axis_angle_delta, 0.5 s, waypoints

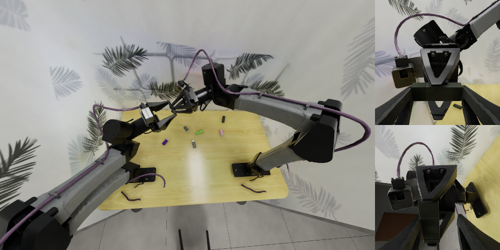R 210 91 315, -34 93 -17, 30 -6 -95, 40. L 202 106 321, 37 -88 28, -85 -44 -27, 54. Camera -46 61 645, 48 -5 -88, -5 -100 3

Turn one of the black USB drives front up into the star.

right position: -0.1 0.0 0.3; rotation: 0.70 -0.71 0.03 0.5; gripper: 1.3
left position: 0.0 0.0 0.0; rotation: -0.42 -0.88 0.24 0.2; gripper: 4.7
